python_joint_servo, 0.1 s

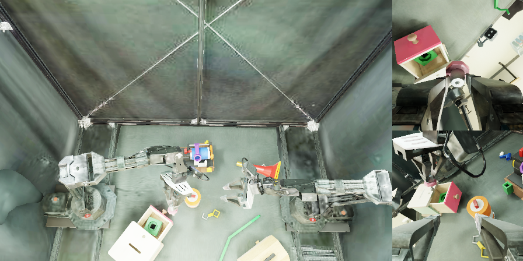R joints -5 -31 52 28 5 5, 15 -97 243, 2 90 -43, 83 -26 -50, 48. L joints 15 10 0 -37 96 -21, -32 97 226, -65 8 -76, -62 -63 46, 21. Camera -229 12 1245, 45 0 -89, 2 -100 1
right.servo_j([-0.079, -0.541, 0.907, 0.491, 0.085, 0.086])
right.gripper.move(0.048)
left.servo_j([0.270, 0.169, -0.003, -0.653, 1.675, -0.372])
left.gripper.move(0.021)

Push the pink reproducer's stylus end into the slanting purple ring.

right.servo_j([-0.030, -0.499, 0.929, 0.556, -0.083, 0.114])
left.servo_j([0.353, 0.249, -0.111, -0.771, 1.737, -0.310])
left.gripper.move(0.000)
